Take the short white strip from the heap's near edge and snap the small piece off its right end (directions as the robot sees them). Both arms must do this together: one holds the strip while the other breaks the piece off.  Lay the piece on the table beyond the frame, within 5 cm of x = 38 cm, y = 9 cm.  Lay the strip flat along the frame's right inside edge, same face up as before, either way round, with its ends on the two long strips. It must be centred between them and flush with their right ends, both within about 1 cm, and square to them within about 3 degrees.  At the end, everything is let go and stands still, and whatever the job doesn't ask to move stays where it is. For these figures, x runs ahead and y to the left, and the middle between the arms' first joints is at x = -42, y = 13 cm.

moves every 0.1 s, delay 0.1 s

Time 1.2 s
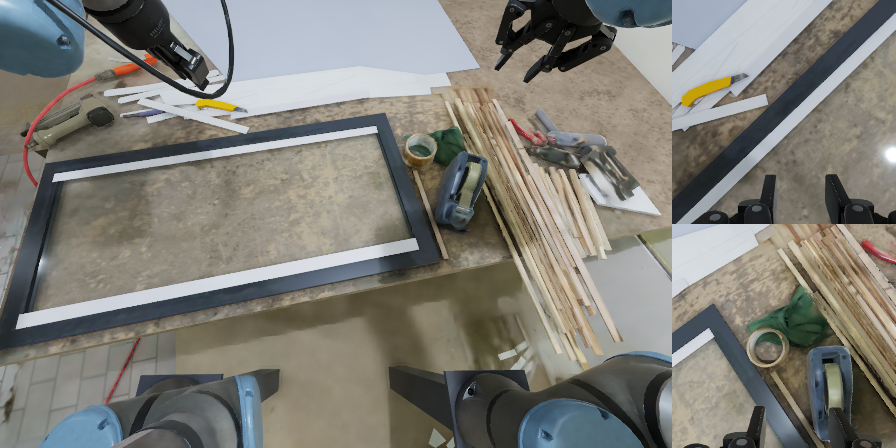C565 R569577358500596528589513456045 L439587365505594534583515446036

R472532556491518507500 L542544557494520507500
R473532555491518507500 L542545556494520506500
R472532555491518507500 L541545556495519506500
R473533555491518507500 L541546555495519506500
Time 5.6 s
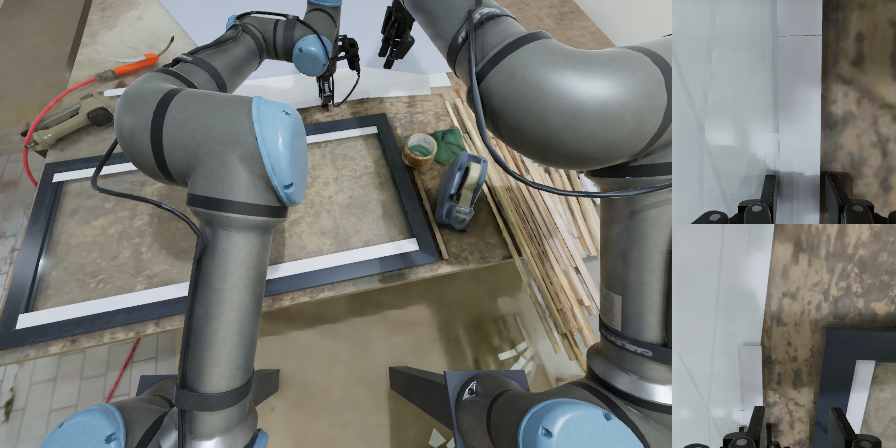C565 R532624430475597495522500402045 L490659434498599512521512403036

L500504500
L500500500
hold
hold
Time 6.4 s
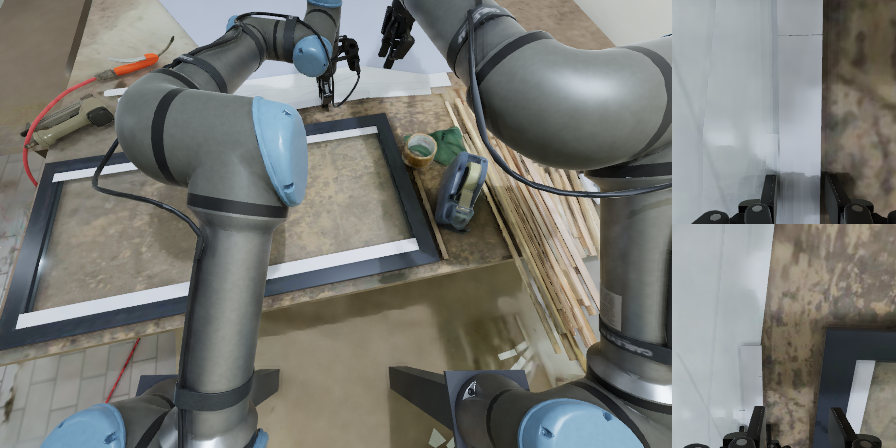C565 R532624430475597495522500402045 L490660434498599512521512403030

L500501500500500500474
L500501500500500500474
L500501500500500500474
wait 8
L502499499
L503498498
L509497495
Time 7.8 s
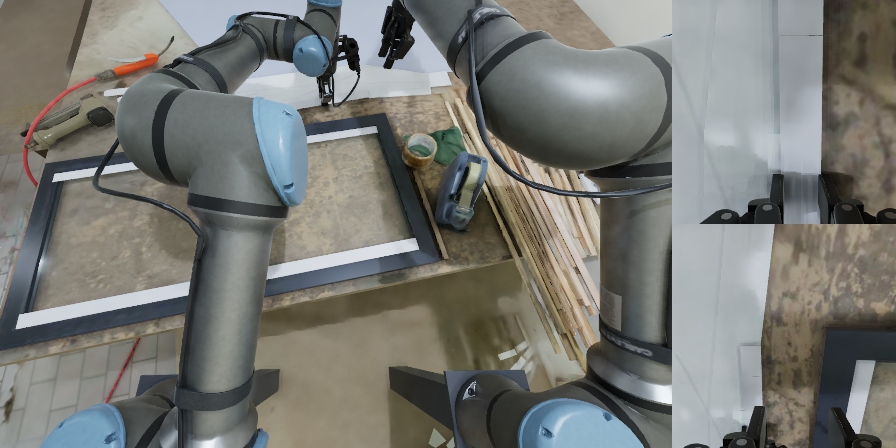C565 R532624430475597495522500402045 L490660434498599512522512403026

L514496492
L518496490
L518495489
R497502499 L514487489499500500490
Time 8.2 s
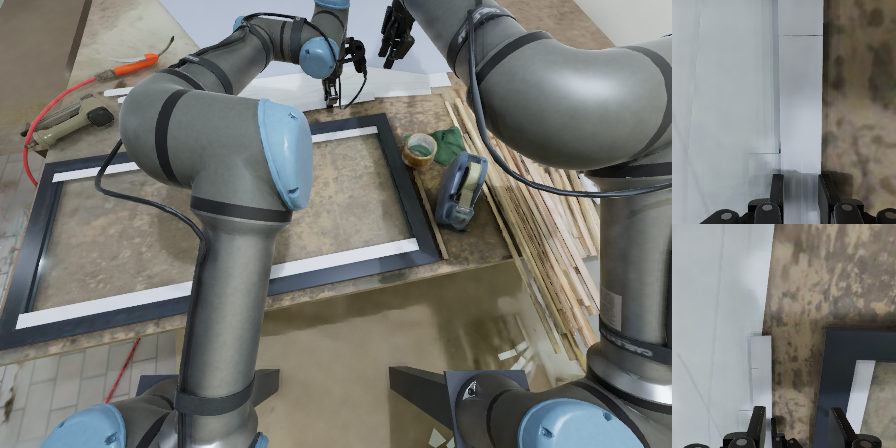C565 R532624430475597495522500402045 L495660431498599511521512403026

R495504499 L510478488498500499490
R489509497 L500471489497500499490
R484512496 L494469489497500499490
R480516494 L484474489497500499490
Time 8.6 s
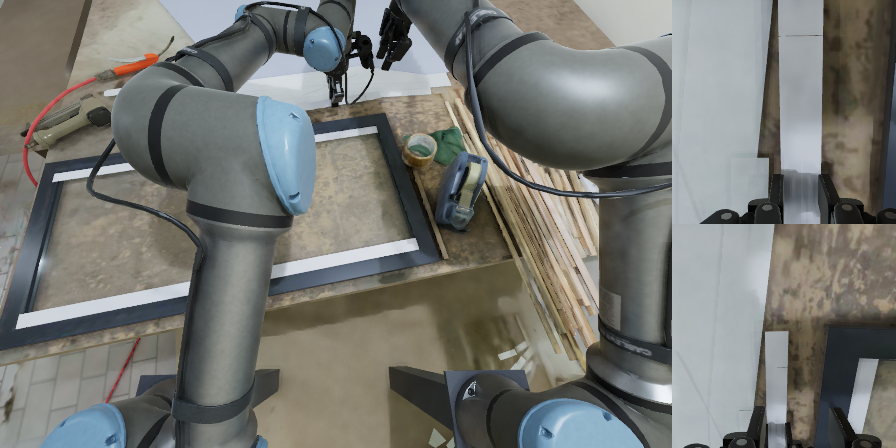C565 R530626430475597495521500402045 L498653427498600508522508403026

R478515495 L479476489497500499490
R477515494 L475482489497500499490
R477515495 L474484489496500499490
R479516494 L475490489497500499490
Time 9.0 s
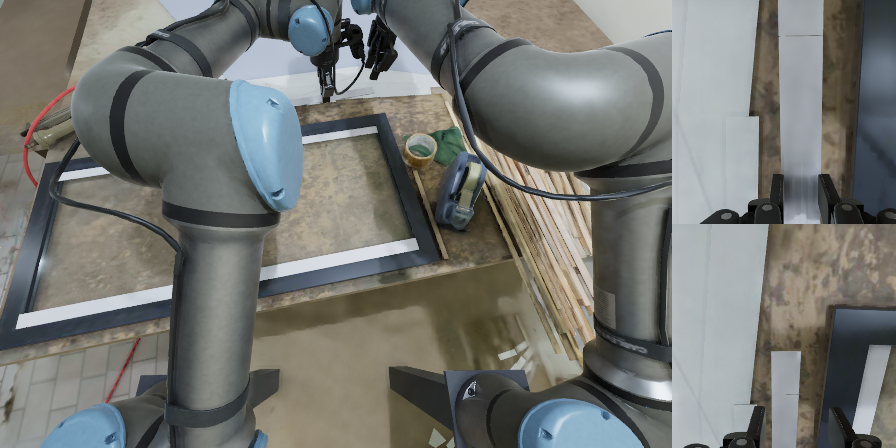C565 R523632428475597495522500402045 L491646422499600504522504402026

R480515495 L477492491497500499490
R486512496 L484495494
R490509497 L489496497
R495504498 L495497498
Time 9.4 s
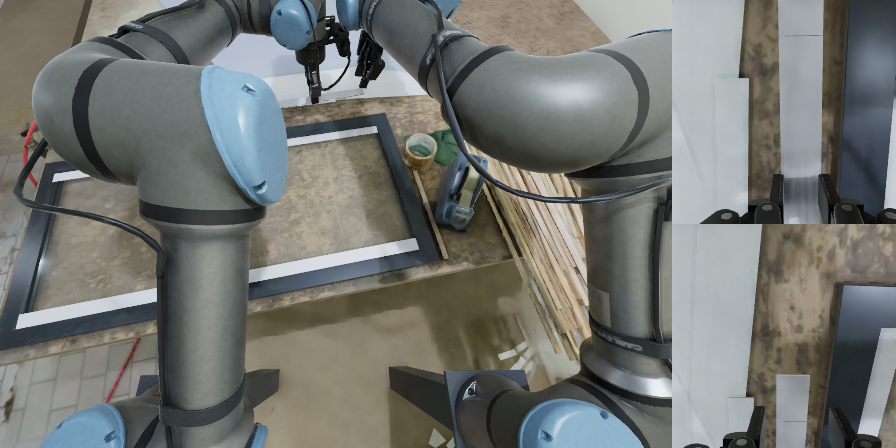C565 R517637427475597495522500402045 L484645419500600500522500402026

R497503498 L497497500
L499497501
L499497501
L499497501
L499497501
L499497501
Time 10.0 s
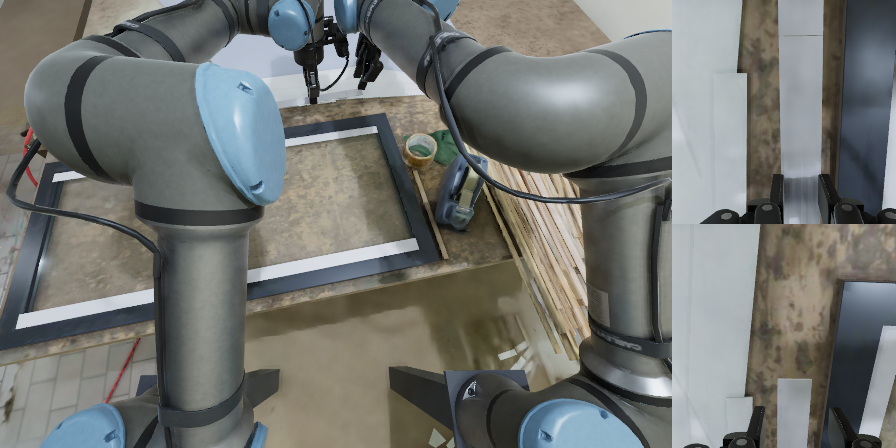C565 R516638427475597495522500402045 L483644419500600500522500402026

hold
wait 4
R499504501
R498508501
R497513501
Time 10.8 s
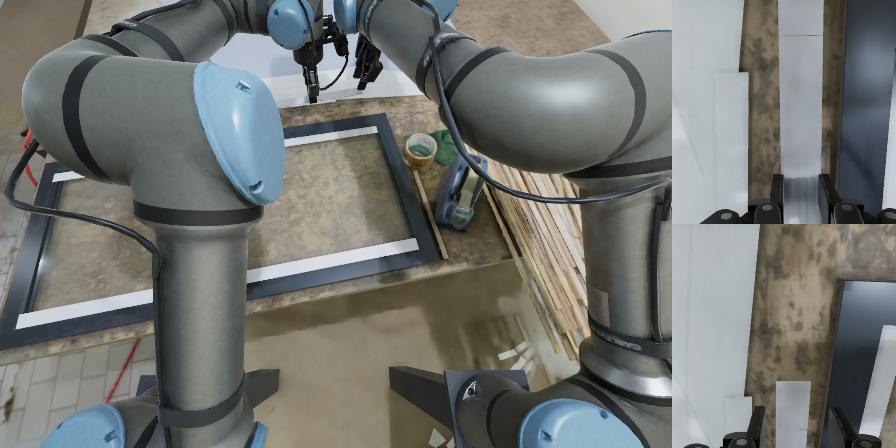C565 R516638427475597495522500402045 L483644419500600500522500402026

R497516500
R497517500
R497516500
R498512500499500500460
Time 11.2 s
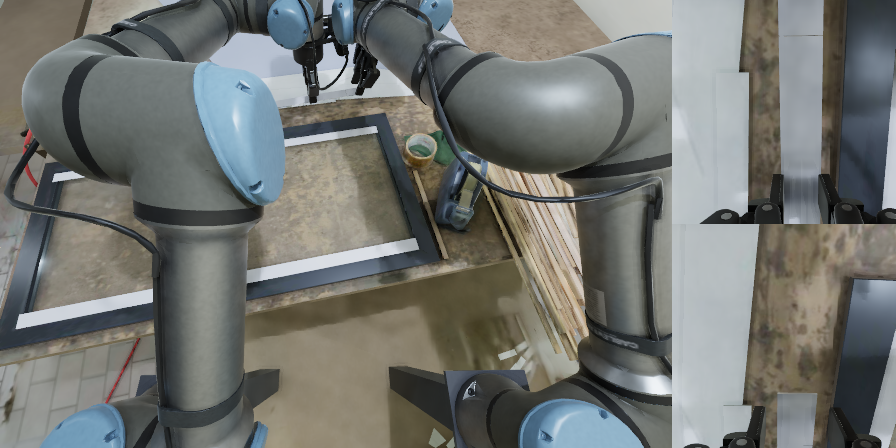C565 R515643427475597495522500402045 L483644419500600500522500402026

R498508499499500500460
R499504499500500500460
R499501500500500500470
R500500500500500500475
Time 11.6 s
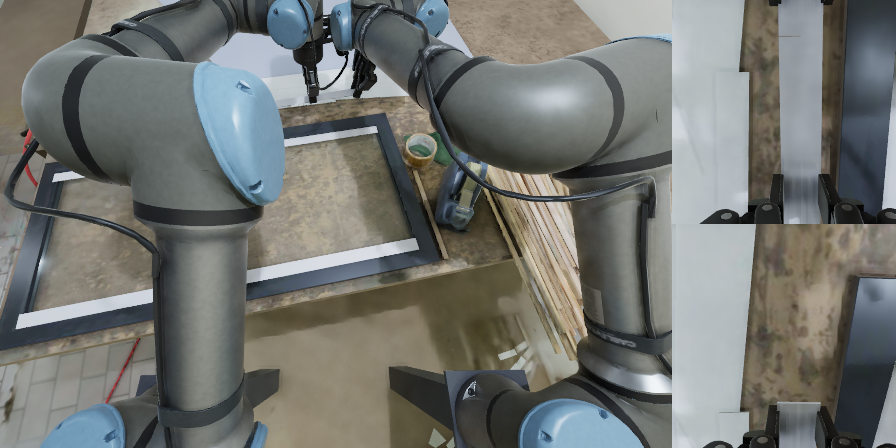C565 R514646427475597494522500402026 L483644419500600500522500402026

R500498500500500500475
R500500500500500500475
hold
R500500500499500505490
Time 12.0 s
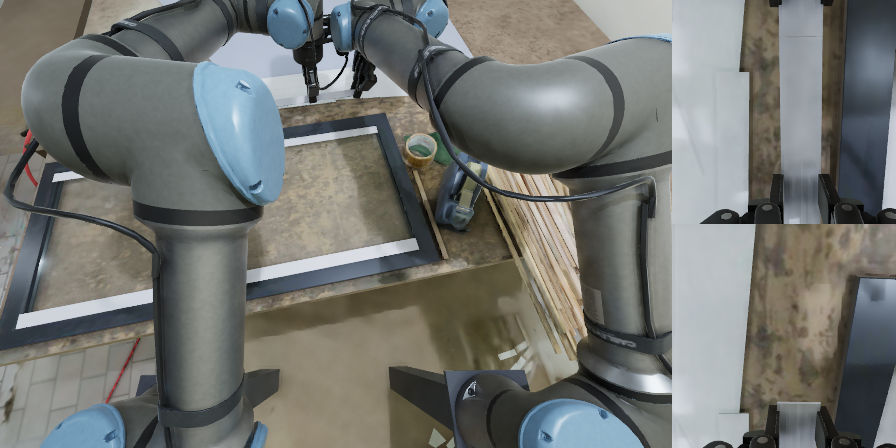C565 R514646427475597494522500402026 L483644419500600500522500402026

R499502500498500510490
R499504500496500518490
R498506500495500522490
R498506499494500526490
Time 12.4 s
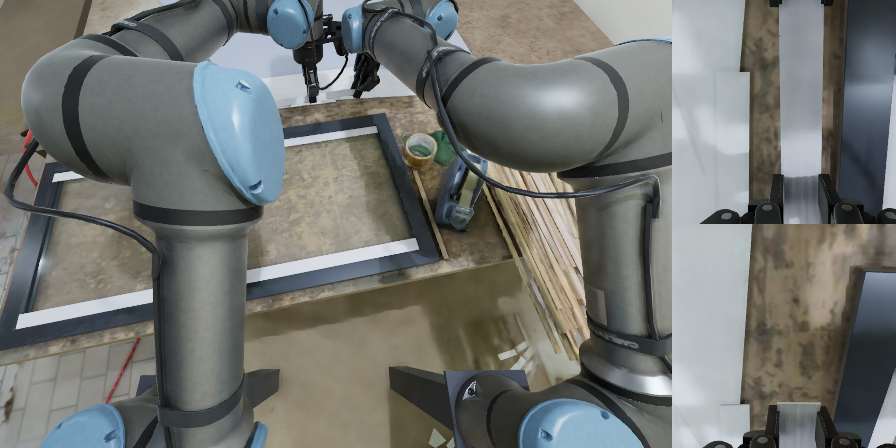C565 R514646427462592491522500402026 L483644419500600500522500402026

R498506499494500527490
R497506499494500526490
R497506499494500525490
R499504500496500519490
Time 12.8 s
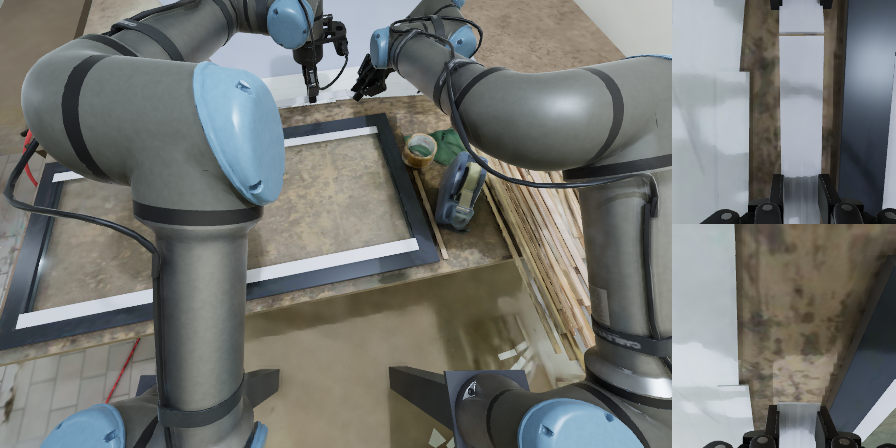C565 R513648426434574485521500402026 L483644419500600500522500402026

R501503500497500515490
R504502501499500507490
R506502502499500503490
R505501502
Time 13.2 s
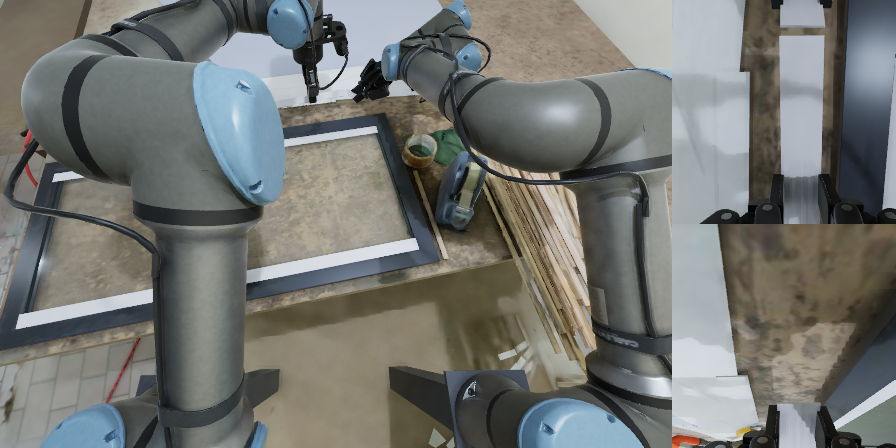C565 R513649426423562483521500402026 L483644419500600500522500402026

R503501501
hold
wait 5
R498503500502500494490 L497501497500499500490
R496505499503500487490 L493501495500498500490
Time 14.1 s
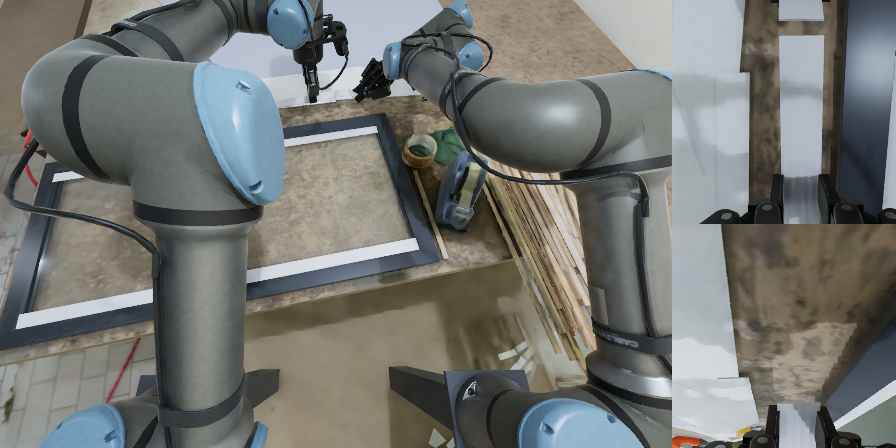C565 R514649427424562483521500402026 L483644419500600500522500402026

R491507497505500477490 L487500491500496500490
R487506497506500471490 L482498491500494500490
R486509497508500467490 L481499489500494500490
R487510497508500467490 L481499490500494500490
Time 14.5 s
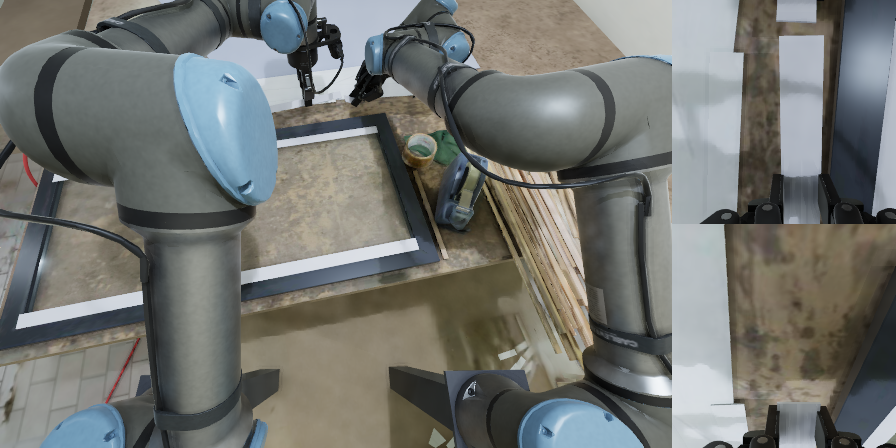C565 R512653426445582487521499402026 L479644416500600500527500404026

R490511497507500471490 L481499489500494500490
R492511498506500474490 L481498490500494500490
R495510499504500482490 L486498492500496500490
R496508499503500488490 L490499495500497500490
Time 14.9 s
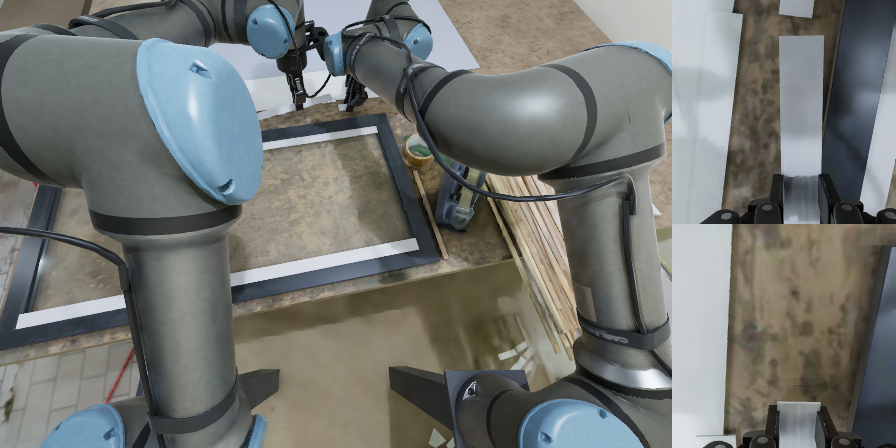C565 R509658425477597495521499402026 L472644412500600500533500406026

R498504500501500495490 L495499498
R498504500 L497499499
R499502500
hold
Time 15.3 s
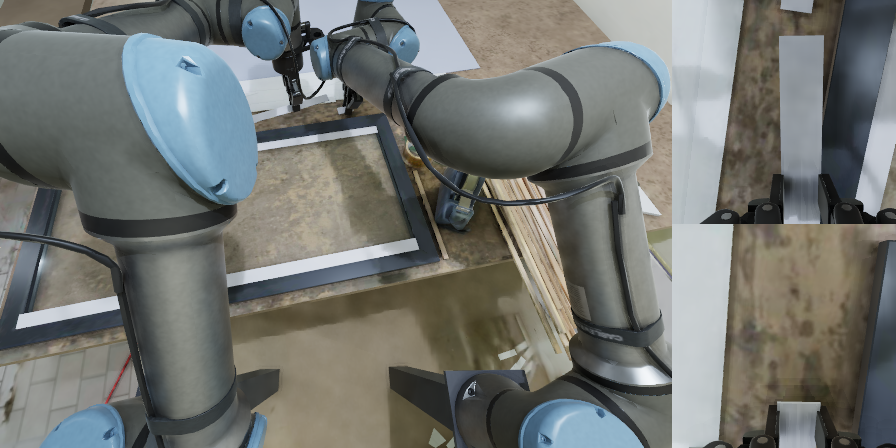C565 R508660425485599496521499402026 L471644411500600500535500406026

hold
hold
hold
R499500500500500500514
R499499500501500500511
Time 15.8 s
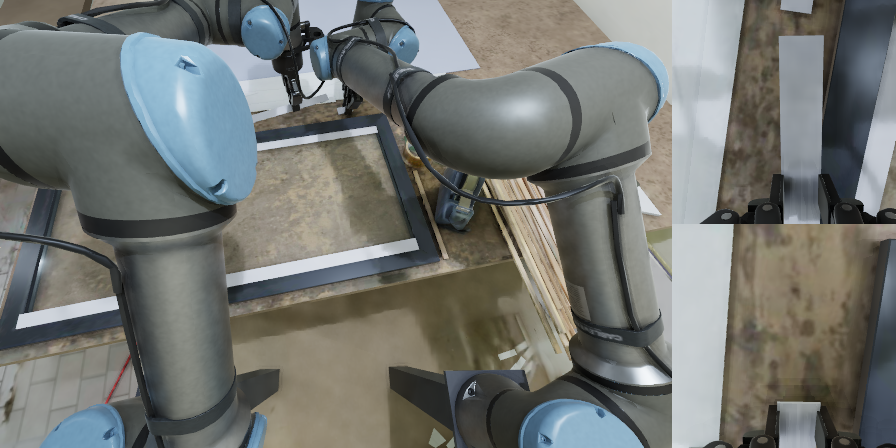C565 R508660425485599496521499402026 L471644411500600500535500406026

R499499500501500500511
R500499500500500500506
R501486500
R502476500500499501500
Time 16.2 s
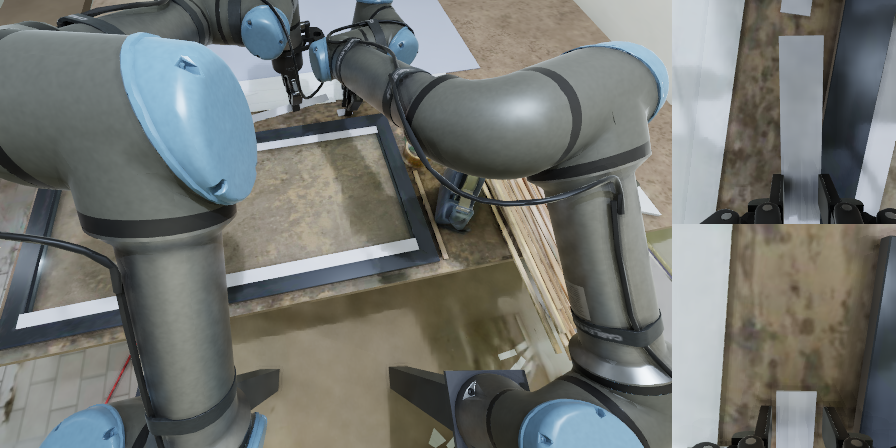C565 R508660425485599496521499402037 L471644411500600500535500406026

R514456497500497501500
R523440495501496501500
R543432490501495500500 L504500496500496500490
R554435486501495500500 L509500492500492500490
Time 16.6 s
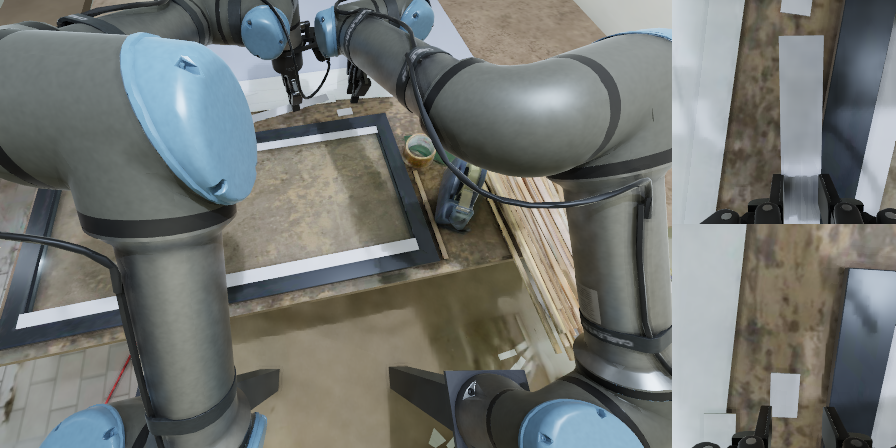C565 R513644423485599496524500403037 L471644411500600500536500407026

R570444482500495500500 L521500482500483500490
R573450481500495501500 L530499476499477500490
R579460478500495501500 L538499470499471500490
R580465477500495500500 L541499469499469500490
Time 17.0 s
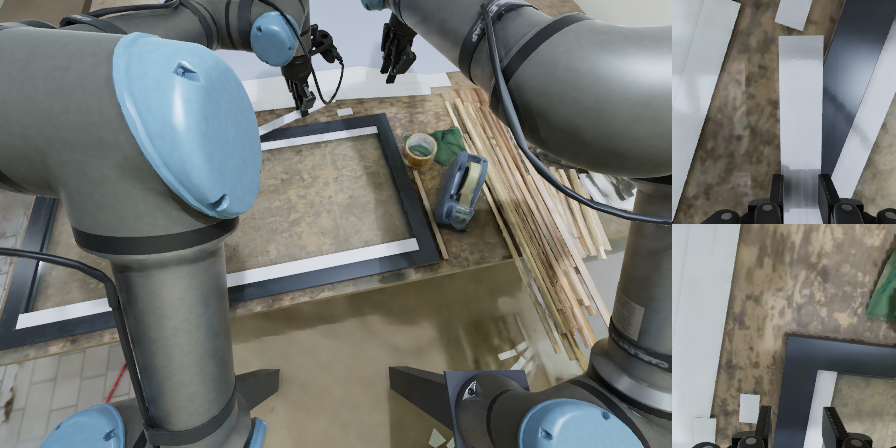C565 R537624417484599495531500405037 L478644405500600499555499417026

R583472475500495500500 L543501467499468500490
R583474475500494500500 L544501469499467500490
R584480474500494501500 L544502470499468499490
R583482473500495500500 L546502472499468499490
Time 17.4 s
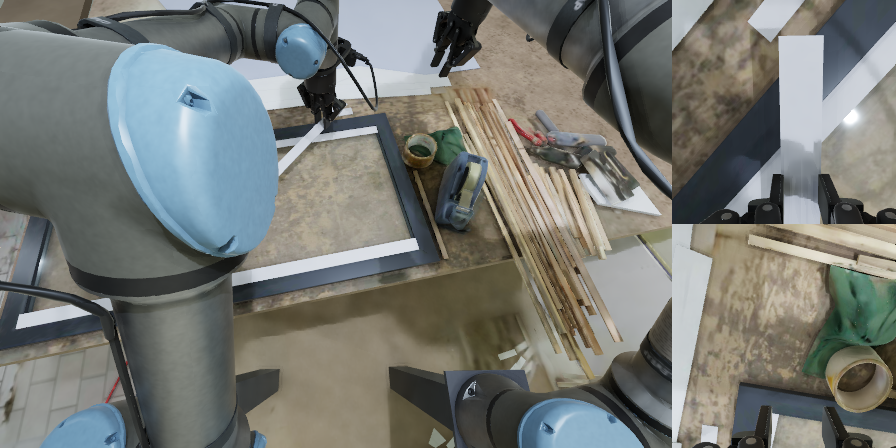C565 R566614409484599493537500407037 L493644394501600498583499445026

R574489474500496500500 L546504474499468499490
R566491476500496500500 L548504476499467500490
R545495483500497500500 L547507480498468500490
R530497489 L547509483498469500490
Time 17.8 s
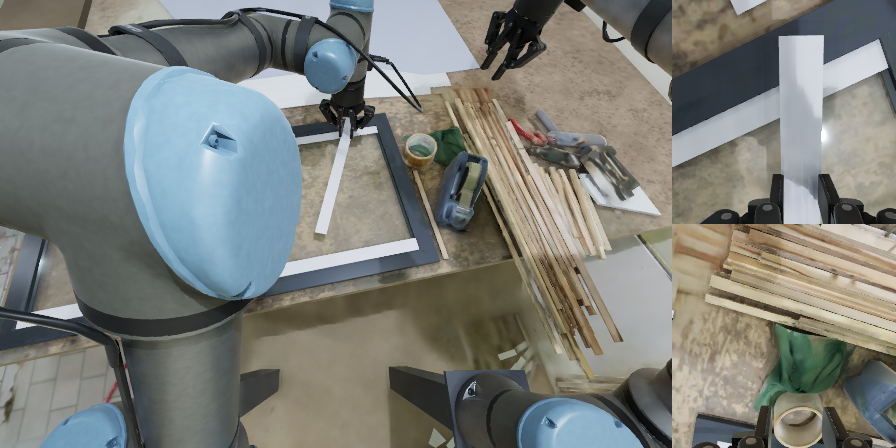C565 R592610400484598492542500409037 L509645385502600498598497483026

R512499495 L541510491498474500490
R506500497 L536510495499478500490
L524508500500486500490
L516507500500491500490
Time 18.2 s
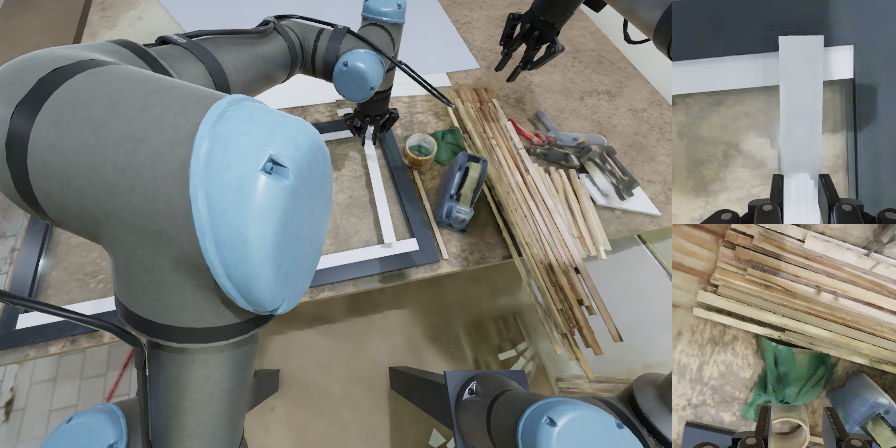C565 R597609398485598492543499410037 L523648381503600497599497515026

L507504501500497500490
L504502500
L501502499
hold
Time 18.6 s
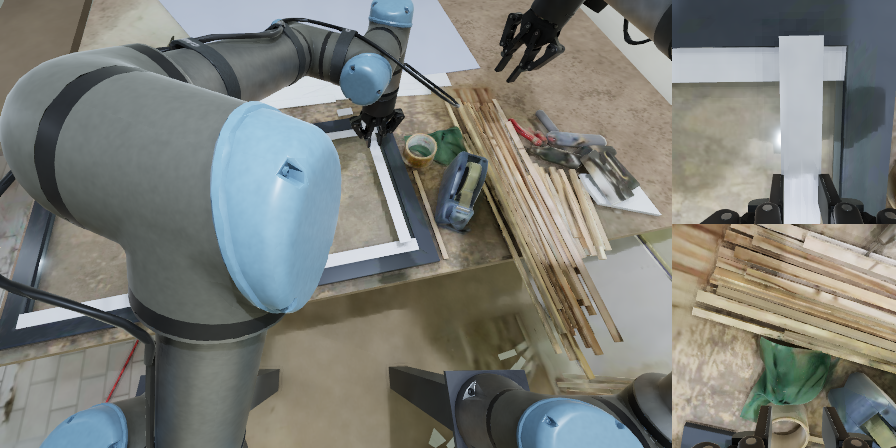C565 R597609398485599492543499410037 L526649382503600497598497520026

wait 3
L505502499
L508503499
L512506499
L513508499
L512512499
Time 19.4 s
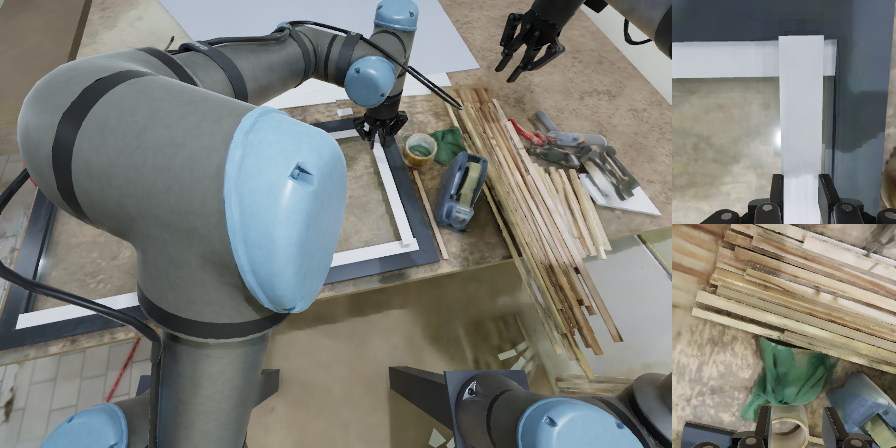C565 R597609398485599492543500410037 L528650381503600497598497519026

L509514500
L504514500
L502513500
L500509500
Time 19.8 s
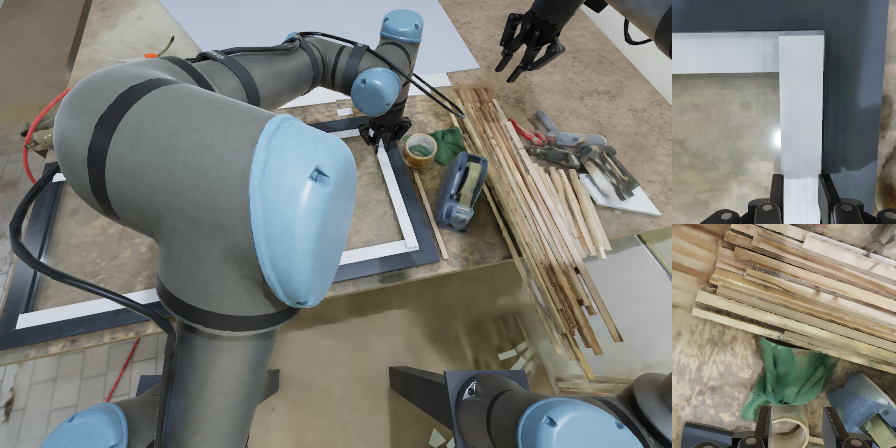C565 R597609398485599492543500410037 L531655381503600497598497519026

L500507500
L500503500
hold
hold
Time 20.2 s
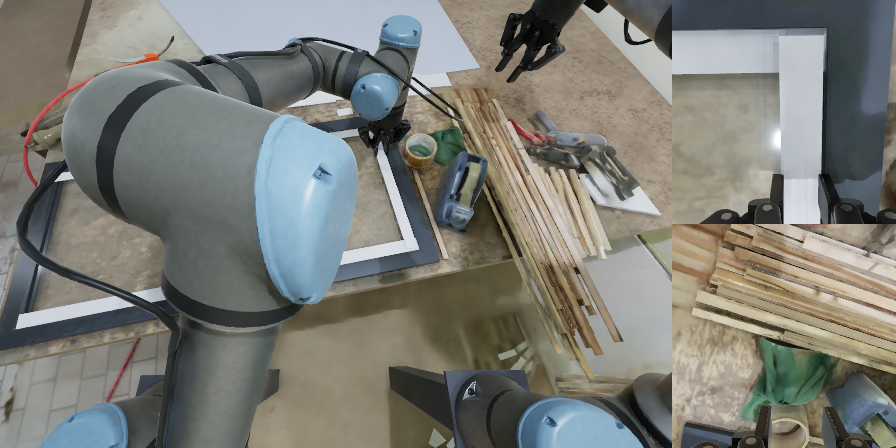C565 R597609398485599492543500410037 L531657381503600497598497519026

hold
L500500500500499500514
L500499500500499500510
L500499500500499500510
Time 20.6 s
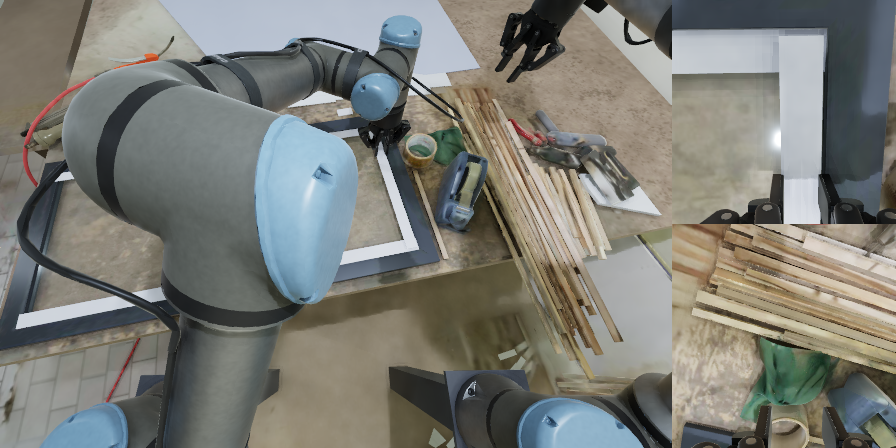C565 R597609398485599492543500410037 L531657381503600497598497520028

L500499500500500500505
L500491500
L500482500
L500470500
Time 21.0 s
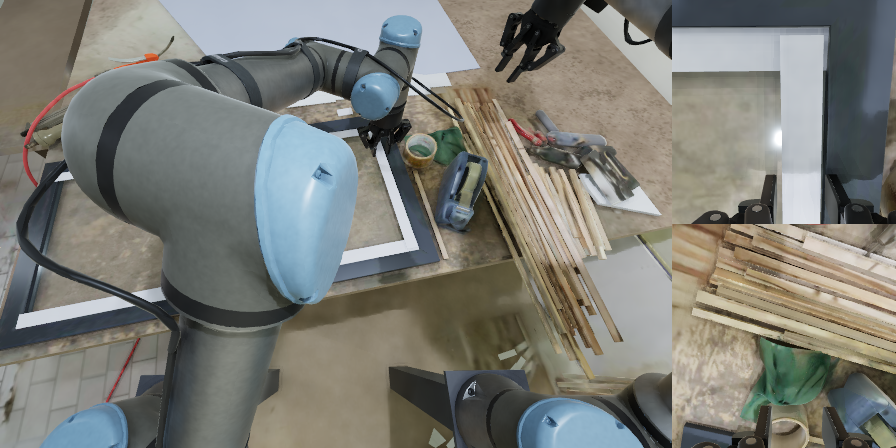C565 R597609398485599492543500410037 L531656381503600497598498520035

L500464501
L500462501
L501462501
L500469501
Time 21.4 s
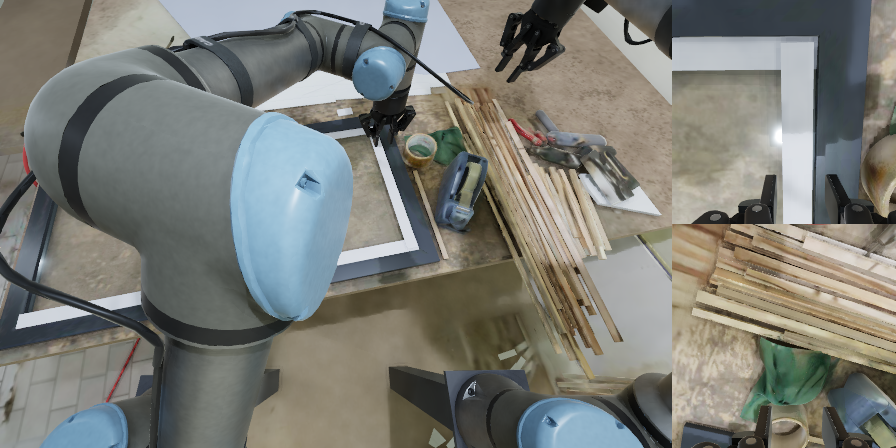C565 R597609398485599492543500410037 L531645381503600497598498520035

L500475501
L500487501
L500493501
L500497501
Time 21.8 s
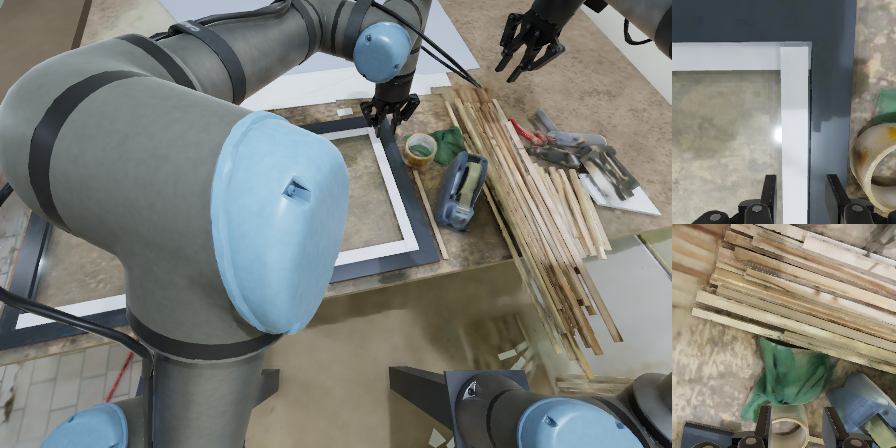C565 R597609398485599492543500410037 L531638381503600497598498520035

L500498501
L500498501
L500498501
L500498501
L500498501
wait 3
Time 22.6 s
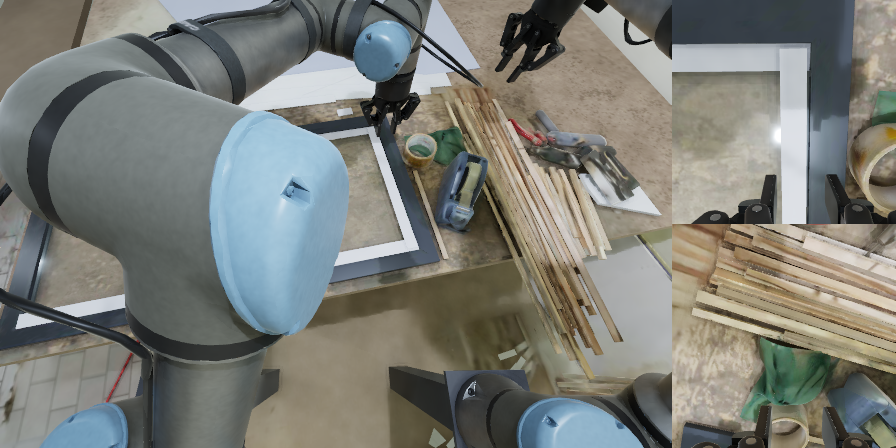C565 R597609398485599492543500410037 L531637381503600497598497520035

hold
hold
hold
hold
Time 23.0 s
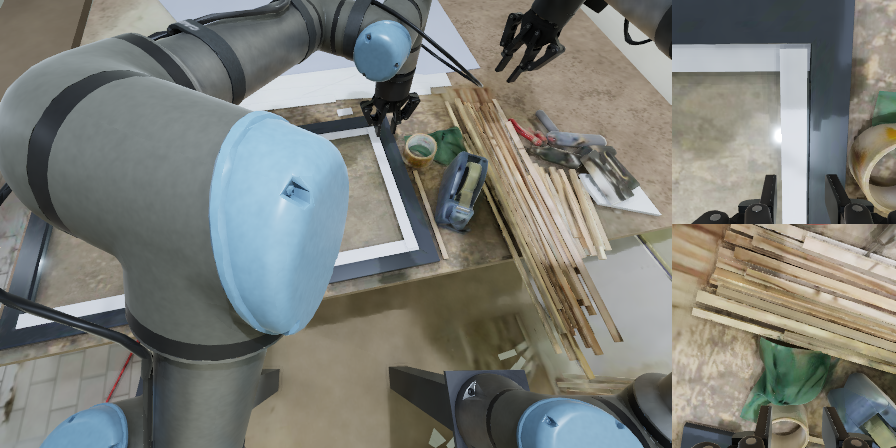C565 R597609398485599492543500410037 L531637381503600497598497520035

hold
hold
hold
hold
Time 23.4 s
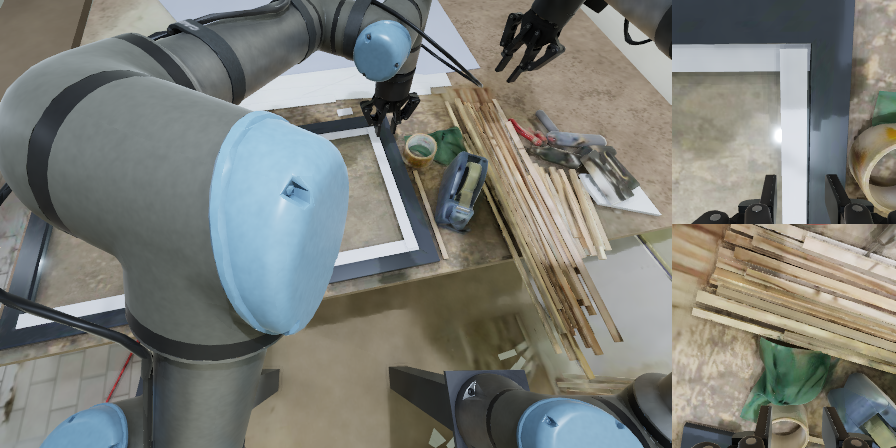C565 R597609398485599492543500410037 L531637381503600497598497520035

hold
hold
hold
hold
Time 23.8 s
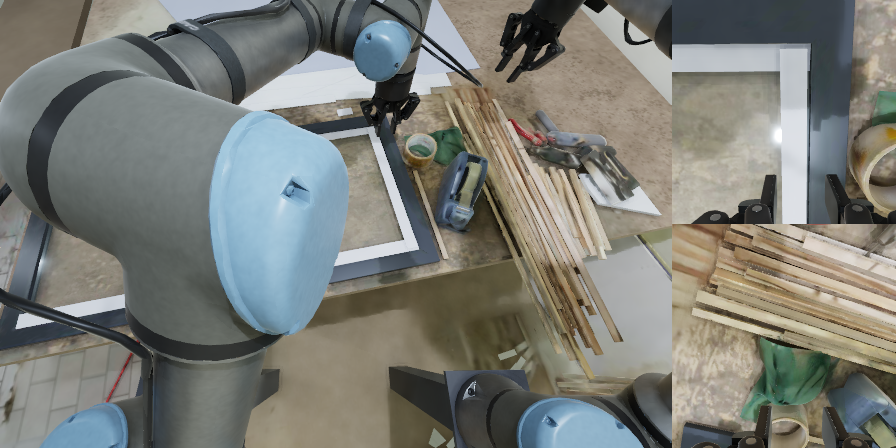C565 R597609398485599492543500410037 L531637381503600497598497520035

done
